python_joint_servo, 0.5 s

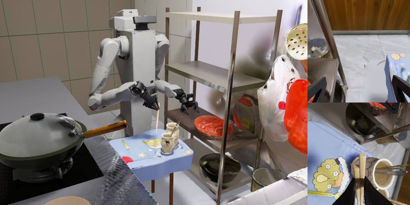R joints 4 -20 19 127 42 -1 87, 382 -22 249, 12 63 -77, 78 41 46, 11. L joints -32 5 2 -125 4 26 0, 435 245 187, 92 -1 -40, -1 -100 -1, 89. Camera 1936 -859 938, -83 43 -34, 46 89 0
right.servo_j([0.062, -0.357, 0.323, 2.219, 0.726, -0.011, 1.513])
right.gripper.move(0.011)
left.servo_j([-0.558, 0.080, 0.033, -2.183, 0.076, 0.460, 0.003])
left.gripper.move(0.089)

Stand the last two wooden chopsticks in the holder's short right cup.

right.servo_j([-0.047, -0.194, 0.159, 2.131, 0.505, -0.418, 1.428])
right.gripper.move(0.006)
left.servo_j([-0.561, 0.080, 0.033, -2.180, 0.076, 0.455, 0.003])
